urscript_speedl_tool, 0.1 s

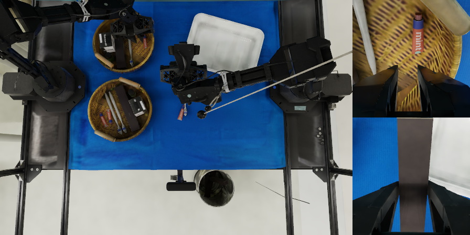R 29 823 292, 0 71 70, 100 -1 1, 26. L -141 893 414, 15 99 -1, 99 -15 8, 19. Camera 958, 1 99 12, 100 -1 0

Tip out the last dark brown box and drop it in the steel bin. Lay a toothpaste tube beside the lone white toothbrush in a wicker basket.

speedl(in_tool([0.079, -0.006, 0.068, 0.01, -0.25, -0.01]), a=5) # right
rq_move(255) # right
speedl(in_tool([-0.002, -0.028, -0.133, 0.04, -0.01, 0.01]), a=5) # left
rq_move(189) # left
